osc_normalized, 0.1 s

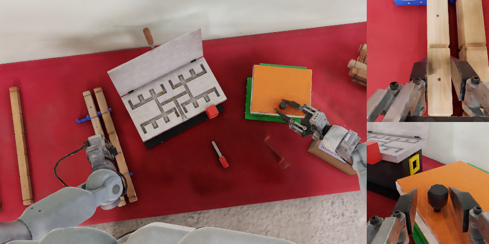R 474 -180 159, 45 86 -25, 89 -46 6, 39. L 295 371 30, 51 28 -82, 48 -88 -1, 24. Camera 122 68 1431, 20 3 -98, 16 -99 0

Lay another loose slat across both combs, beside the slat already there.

[0.000, 0.000, 0.000, 0.000, 0.000, 0.000, 0.21, 0.000, 0.000, 0.000, 0.001, 0.001, -0.003, 0.29]
